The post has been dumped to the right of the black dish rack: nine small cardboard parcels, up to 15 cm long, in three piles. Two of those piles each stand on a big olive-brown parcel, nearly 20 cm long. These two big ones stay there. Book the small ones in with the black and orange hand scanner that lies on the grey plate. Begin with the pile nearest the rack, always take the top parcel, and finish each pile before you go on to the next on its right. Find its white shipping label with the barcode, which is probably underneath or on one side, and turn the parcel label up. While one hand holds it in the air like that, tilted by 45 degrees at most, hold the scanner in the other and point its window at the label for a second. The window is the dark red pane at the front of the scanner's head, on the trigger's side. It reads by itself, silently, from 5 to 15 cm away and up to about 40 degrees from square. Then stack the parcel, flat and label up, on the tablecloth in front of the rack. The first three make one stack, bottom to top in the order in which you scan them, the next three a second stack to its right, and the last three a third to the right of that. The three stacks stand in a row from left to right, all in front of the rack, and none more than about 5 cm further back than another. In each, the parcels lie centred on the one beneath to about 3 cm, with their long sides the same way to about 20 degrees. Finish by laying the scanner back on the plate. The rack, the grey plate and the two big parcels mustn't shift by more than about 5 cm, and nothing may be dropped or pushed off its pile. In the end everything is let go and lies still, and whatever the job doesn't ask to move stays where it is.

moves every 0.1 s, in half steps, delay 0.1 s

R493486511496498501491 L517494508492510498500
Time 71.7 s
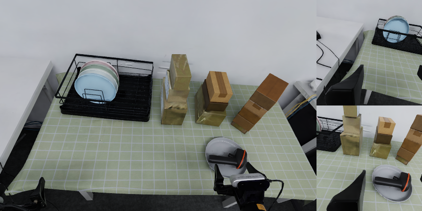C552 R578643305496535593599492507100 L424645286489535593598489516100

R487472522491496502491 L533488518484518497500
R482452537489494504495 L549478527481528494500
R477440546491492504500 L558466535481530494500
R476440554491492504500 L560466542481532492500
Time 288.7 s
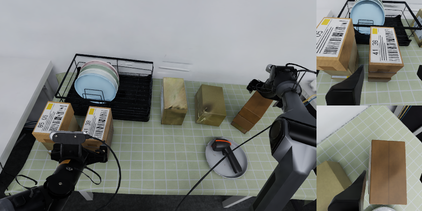C552 R631643380531588536576500435099 L461644319501559581600498499099

hold
R503514503495498503500
R507530506492498507500
R509540506490500506500
R505544505492500508500
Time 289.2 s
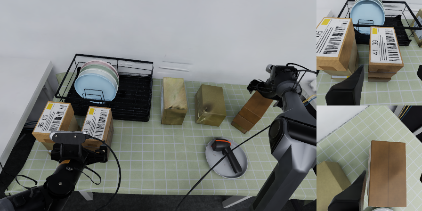C552 R632645380530589534576499435099 L461644319501559581600498499099

R503534505494500507500
R501524506496500507500
R499518506497500505500
R499516504497500505500
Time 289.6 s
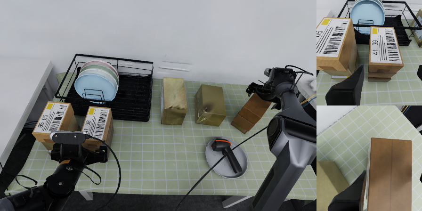C552 R633650381527591531576499435099 L461644319501559581600498499099

R499522504497502505500
R501526506496502507500
R504538509494504509500
R506548512493504511500
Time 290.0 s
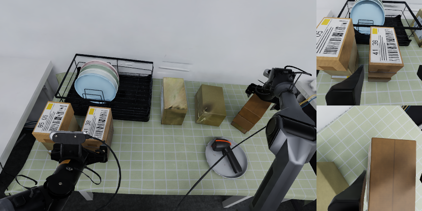C552 R634653382526592529576500435099 L461644319501559581600498499099

R504550509493504513500
R504548509493504513500
R501530506494504509500
R497516503497502505500
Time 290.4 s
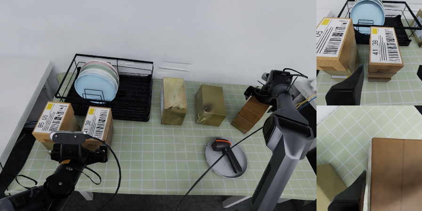C552 R636660383521595525574501433099 L461644319501559581600498499099

R496508501499502504460
R496504501502500502460
R496504501502500502460
R496504501502500502460
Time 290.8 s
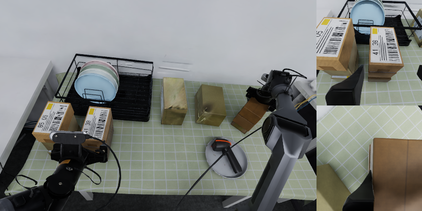C552 R636661383521595524574500433078 L461644319501559581600498499099

R496504501502500502460
R496502501500500502460
R496502501
R496502501
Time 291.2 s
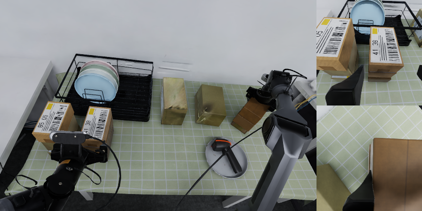C552 R636661383521595524574501433078 L461644319501559581600498499099

R498486502505500497490 L518498500497502485500
R498470502508500493490 L537494500496502472500
R490454498513502497490 L557488500493502459500
R482438498517502498490 L566484500492502453500
R467434493521504509490 L570484499489502450500
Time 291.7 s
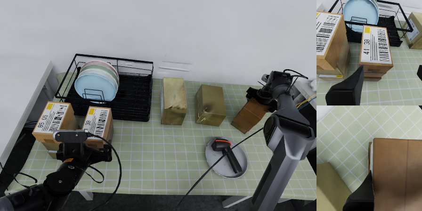C552 R634657381521594527573503432078 L470642319516560578597478497099

R454440488523506517490 L570484497487502450500
R441452481523506528490 L572482500487502450500
R439462478522508530490 L571484502484502451500
R442466475522508531490 L572488506482502453500
